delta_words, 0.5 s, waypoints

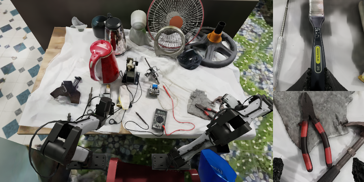R 511 857 357, -27 89 38, 75 -5 66, 84. L -165 943 428, 0 71 70, 100 0 1, 17. Camera 968, 2 87 49, 100 -2 0

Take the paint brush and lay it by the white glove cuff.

R right 16 down 3 near 2 tipaway 3 ccw 3 tipleft 3 open 1 L down 9 near 2 cw 1 tipleft 1 close 17
